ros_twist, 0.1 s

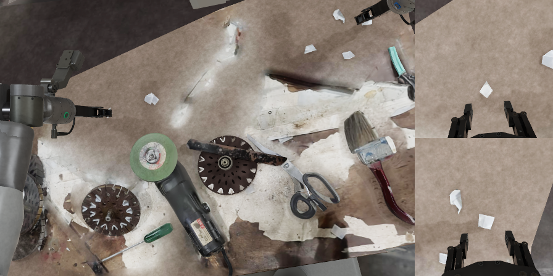R 605 -330 56, 38 7 -92, 20 -98 0, 54. L 529 366 51, 27 -8 -96, -27 -96 0, 47. Camera 158 -47 850, 29 17 -94, -16 -96 -22

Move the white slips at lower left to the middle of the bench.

right_twist: {linear: {x: 0.006, y: 0.019, z: -0.004}, angular: {x: 0.00, y: 0.00, z: 0.00}}
right_gripper: {position: 0.054}
left_twist: {linear: {x: 0.000, y: 0.026, z: 0.004}, angular: {x: 0.08, y: 0.00, z: -0.01}}
left_gripper: {position: 0.047}
